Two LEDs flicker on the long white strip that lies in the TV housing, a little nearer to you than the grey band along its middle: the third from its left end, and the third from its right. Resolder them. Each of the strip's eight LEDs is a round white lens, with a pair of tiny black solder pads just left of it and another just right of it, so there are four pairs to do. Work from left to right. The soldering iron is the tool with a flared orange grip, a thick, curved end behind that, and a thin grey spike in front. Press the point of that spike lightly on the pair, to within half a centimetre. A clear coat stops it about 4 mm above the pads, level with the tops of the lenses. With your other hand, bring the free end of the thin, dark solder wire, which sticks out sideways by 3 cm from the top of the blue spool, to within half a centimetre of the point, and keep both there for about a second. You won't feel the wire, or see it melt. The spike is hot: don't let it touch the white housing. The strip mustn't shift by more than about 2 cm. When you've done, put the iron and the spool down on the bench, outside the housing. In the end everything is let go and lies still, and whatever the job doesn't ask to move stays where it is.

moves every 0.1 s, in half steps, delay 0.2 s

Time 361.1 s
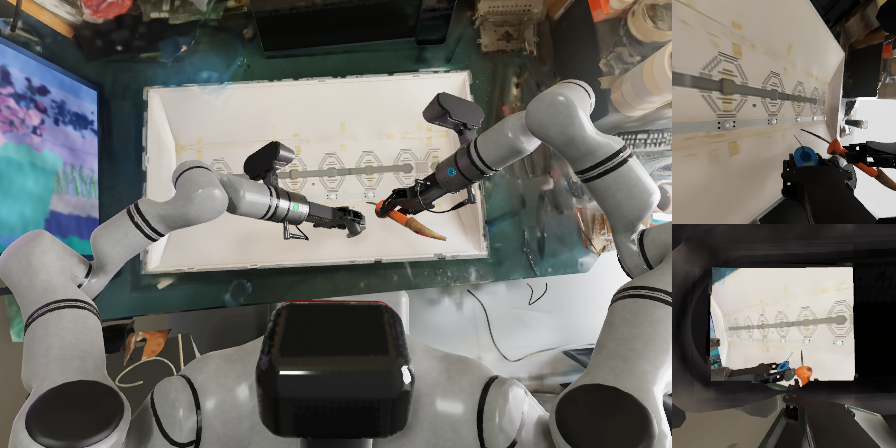C583 R524676276450583475586551496032e596608254 L508688273567574494575434511044e409622247

R497496495
R498498497
hold
hold
R499504513 L512504511
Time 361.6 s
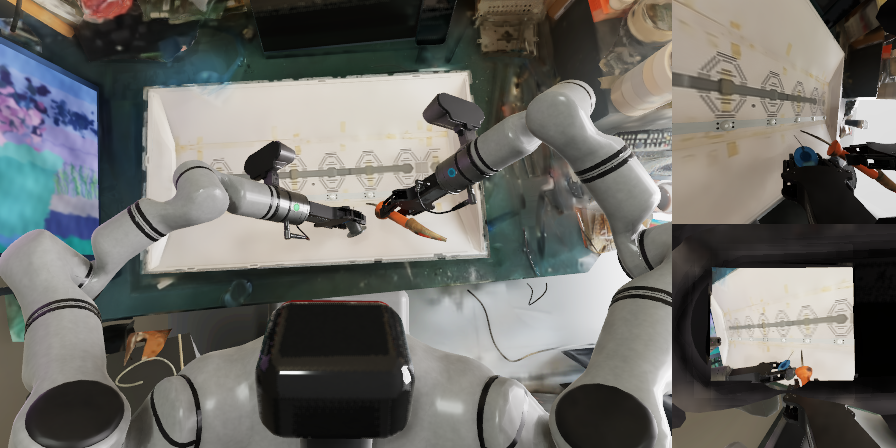C583 R524675275450582474586551496032e596608254 L508688273567574494574434511044e410622247

R500508524 L522506521
R499508523 L523504518
R499508516 L520502515
R499510513 L518500515
R498510511 L516498513
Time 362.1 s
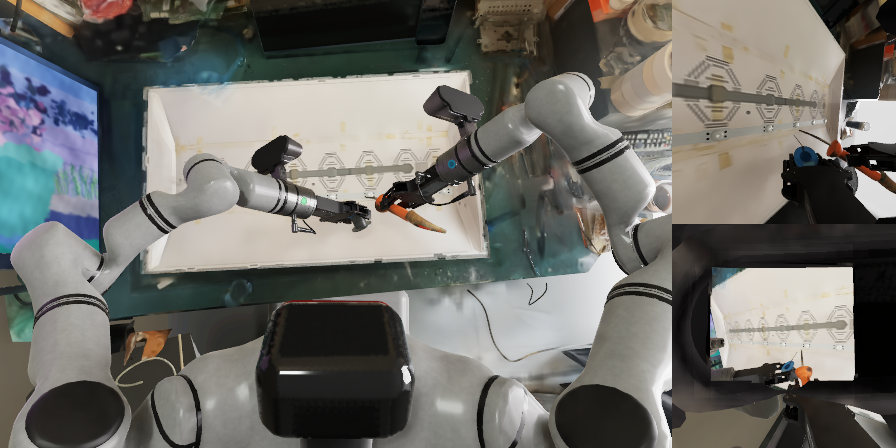C583 R524677279449582474586552496032e594608256 L511690277566575494575435511044e413623250

R498510504 L511502509
R498512501 L506504505
R498512501 L505506507
R498512501 L505508507
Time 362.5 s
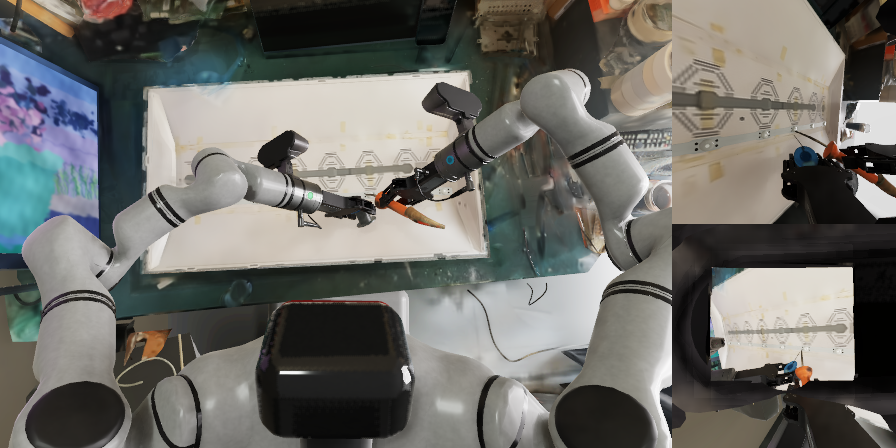C583 R524678280449582474586551496032e593609257 L513691279566575494575435510044e416623251

R500508500 L503506505
R500504500 L505502504
R500504500 L503502505
R500504500 L502500503
